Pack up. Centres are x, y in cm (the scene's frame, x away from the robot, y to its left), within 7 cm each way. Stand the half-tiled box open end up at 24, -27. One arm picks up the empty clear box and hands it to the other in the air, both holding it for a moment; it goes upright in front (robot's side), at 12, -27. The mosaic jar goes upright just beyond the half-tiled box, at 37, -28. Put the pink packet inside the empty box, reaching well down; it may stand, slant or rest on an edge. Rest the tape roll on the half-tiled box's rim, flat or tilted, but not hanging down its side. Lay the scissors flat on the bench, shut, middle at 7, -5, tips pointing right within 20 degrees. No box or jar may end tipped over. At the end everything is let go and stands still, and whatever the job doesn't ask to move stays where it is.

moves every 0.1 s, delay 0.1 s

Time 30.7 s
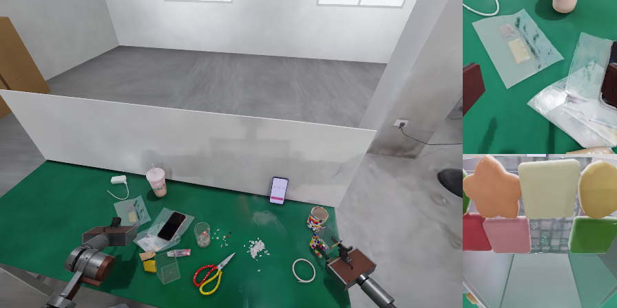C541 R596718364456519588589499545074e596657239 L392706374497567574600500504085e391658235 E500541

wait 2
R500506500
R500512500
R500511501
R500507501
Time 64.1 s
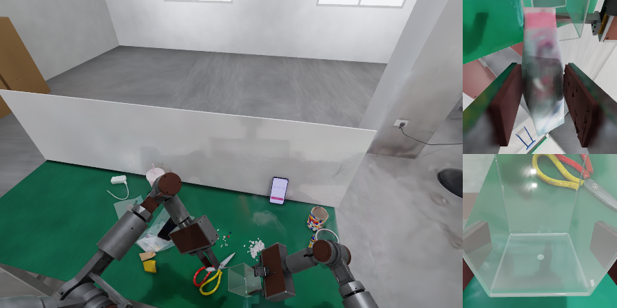C541 R517714324437578500498499600070e594658248 L487687325553566447574433492028e415642290 E500541

L505489492493498504490e504498503
L504492494495498503490e503498503
L503495497497499502490e501499502
L501499498e500499501
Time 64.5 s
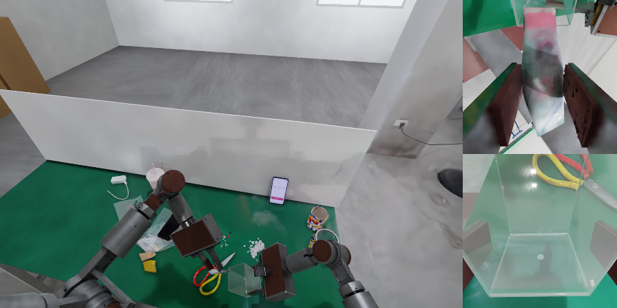C541 R517714324437578500498499600070e594658248 L489683321552564443578437501028e416641291 E500541

L500500500
hold
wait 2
L503505500
L507509500
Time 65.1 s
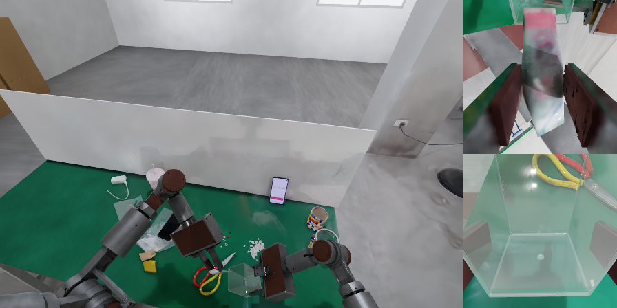C541 R517714324437578500498499600070e594658248 L490683321552563442578437501028e416641292 E500541

L509511500
L509511500e491496508
L509511500e489495510
L506511501
